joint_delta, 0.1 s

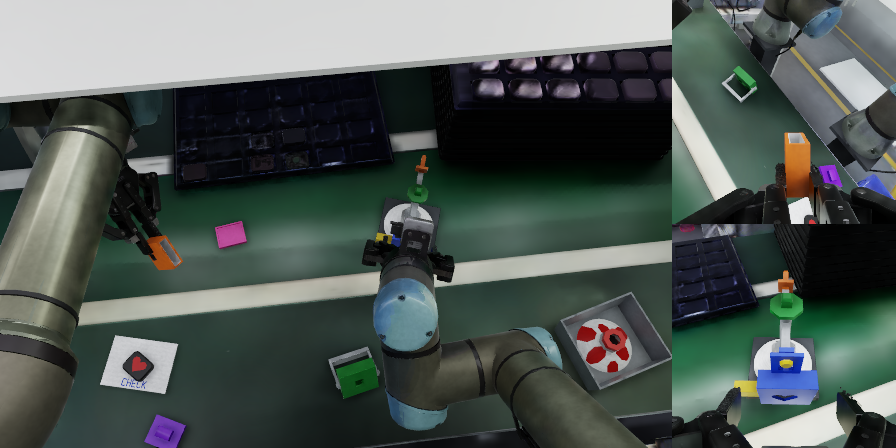R joints 94 -95 147 -180 -105 -162, 430 -161 153, 61 -21 -76, -32 -95 1, 78. L joints 84 -74 83 -61 -115 -56, 430 242 271, -61 -36 -71, -74 57 35, 20. Camera 72 2 1024, 43 -5 -90, -11 -99 0

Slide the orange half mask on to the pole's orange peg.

R503499496506505512500 L500499500500500500490
